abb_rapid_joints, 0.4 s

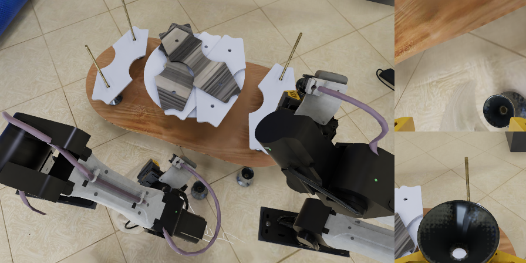R joints 68 41 46 -51 63 46, 198 -212 428, 94 -3 -33, -5 -100 -6, 20. L joints -98 113 57 -53 -44 -76, 83 52 170, 73 15 -67, -28 -82 -49, 57. Camera -101 -75 875, 41 8 -91, 18 -98 -1
T_ROB_R: MoveAbsJ [67.9,41.0,46.1,-51.1,62.6,45.6], vmax, fine, tool0;
T_ROB_R: g_MoveTo 19.7;
T_ROB_L: MoveAbsJ [-97.7,113.4,56.9,-53.4,-44.3,-76.0], vmax, fine, tool0;
T_ROB_L: g_MoveTo 56.7;

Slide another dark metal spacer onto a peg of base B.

T_ROB_R: MoveAbsJ [61.8,49.2,45.9,-46.4,64.9,55.6], vmax, fine, tool0;
T_ROB_R: g_MoveTo 15.0;
T_ROB_L: MoveAbsJ [-110.0,126.4,53.5,-34.1,-61.5,-92.5], vmax, fine, tool0;
T_ROB_L: g_MoveTo 56.0;
